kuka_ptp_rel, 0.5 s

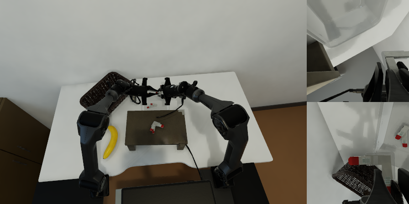R joints 25 108 -73 47 25 74, 431 -39 137, 44 49 -75, -88 7 -47, 25. L joints -21 124 -88 -70 54 -45, 429 -15 146, 17 -85 -49, 89 -9 45, 9. Camera -108 25 924, 52 -2 -85, -7 -100 -2

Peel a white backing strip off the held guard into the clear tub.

R: PTP_REL {A1 -2.71, A2 -5.36, A3 1.97, A4 -1.25, A5 4.88, A6 4.78}
R: GRIP(25.9)
L: PTP_REL {A1 -0.29, A2 -0.32, A3 0.22, A4 0.47, A5 -0.87, A6 0.82}
L: GRIP(0.0)
